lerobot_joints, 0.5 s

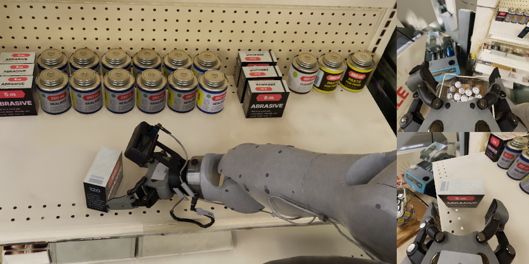R joints -98 96 75 -120 65 -32 -35, 526 -207 50, 84 42 -34, 44 -90 0, 118. L joints 92 -29 -159 -113 -12 -15 -78, 360 444 180, 88 -38 -27, -40 -92 0, 121. Camera 145 136 706, 38 -59 -72, -78 -62 9
{"right_j1.pos": -97.9, "right_j2.pos": 95.8, "right_j3.pos": 74.8, "right_j4.pos": -120.0, "right_j5.pos": 64.6, "right_j6.pos": -32.0, "right_j7.pos": -35.3, "right_grip.pos": 98, "left_j1.pos": 92.3, "left_j2.pos": -28.9, "left_j3.pos": -159.4, "left_j4.pos": -112.6, "left_j5.pos": -11.6, "left_j6.pos": -15.2, "left_j7.pos": -78.4, "left_grip.pos": 100}

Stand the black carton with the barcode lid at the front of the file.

{"right_j1.pos": -101.5, "right_j2.pos": 95.5, "right_j3.pos": 76.1, "right_j4.pos": -117.2, "right_j5.pos": 65.6, "right_j6.pos": -30.9, "right_j7.pos": -35.5, "right_grip.pos": 65, "left_j1.pos": 92.3, "left_j2.pos": -28.9, "left_j3.pos": -159.4, "left_j4.pos": -112.6, "left_j5.pos": -11.6, "left_j6.pos": -15.2, "left_j7.pos": -78.4, "left_grip.pos": 100}
